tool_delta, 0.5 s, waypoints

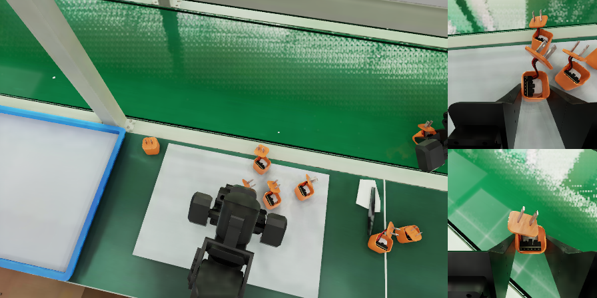R 474 634 301, -27 80 54, 90 0 44, 30. L 38 639 149, 19 71 68, 96 1 -27, 27. Camera 681, 0 92 39, 100 0 0

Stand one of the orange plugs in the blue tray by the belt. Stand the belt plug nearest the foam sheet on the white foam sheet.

R497360461516500480470 L514364478516500484473
